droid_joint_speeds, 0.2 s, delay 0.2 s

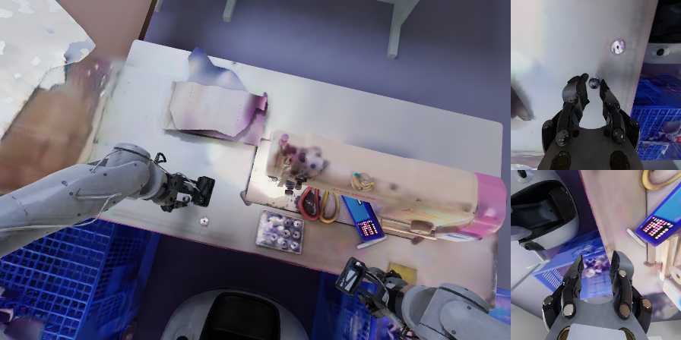R joints -125 32 112 -133 -5 -6 45, 279 -218 132, 7 20 -98, 94 -35 -1, 49. L joints -10 -36 38 -89 42 -41 -14, 392 264 40, 0 -33 -94, -100 1 0, 18. Camera 297 90 916, 24 1 -97, 22 -97 5

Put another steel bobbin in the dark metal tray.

[0.00, 0.00, 0.00, 0.00, 0.00, 0.00, 0.00, 0.58, 0.09, -0.40, -0.12, -0.47, -0.28, 0.81, -0.47, 0.96]
